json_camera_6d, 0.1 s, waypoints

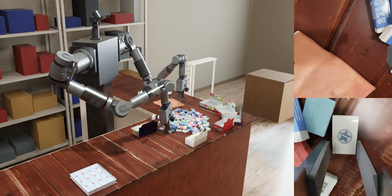R 127 195 1920, 10 94 33, -30 35 -89, 23. L 253 0 2270, 0 94 33, -35 31 -89, 80. Camera 858, 0 -94 -34
{"right": {"position": [0.127, 0.195, 1.920], "rotation": [0.948, 0.008, -0.318, -0.301, 0.349, -0.888], "gripper": 0.023}, "left": {"position": [0.253, 0.000, 2.270], "rotation": [0.938, 0.118, -0.326, -0.347, 0.307, -0.886], "gripper": 0.080}}

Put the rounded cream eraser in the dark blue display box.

{"right": {"position": [0.128, 0.198, 1.917], "rotation": [0.944, 0.011, -0.329, -0.314, 0.330, -0.890], "gripper": 0.016}, "left": {"position": [0.253, -0.001, 2.267], "rotation": [0.938, 0.119, -0.326, -0.347, 0.307, -0.886], "gripper": 0.080}}
